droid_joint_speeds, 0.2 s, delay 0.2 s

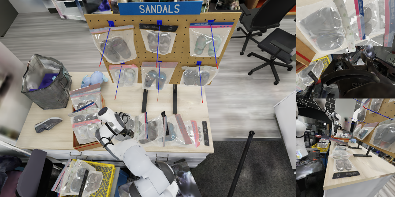R joints 30 0 -16 -117 -10 97 -126, 457 69 206, -25 -23 -94, -57 -75 34, 65. Camera 10 -1 1447, 48 -12 -87, -35 -94 -6

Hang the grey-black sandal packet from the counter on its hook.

[-0.01, 0.10, -0.01, 0.02, -0.04, -0.02, -0.16, 0.26]
